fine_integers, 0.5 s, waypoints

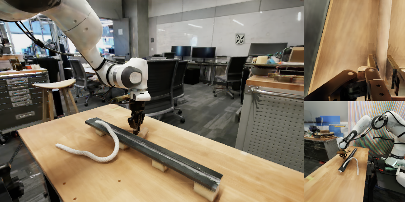R 681 67 25, -12 -3 -99, 94 31 -12, 12. Camera 200 -453 410, 72 63 -31, 66 -75 0
68149,6750,2459,-17965,-24810,1485,1150

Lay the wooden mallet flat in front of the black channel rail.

65663,2210,12475,-14644,-27024,1741,6
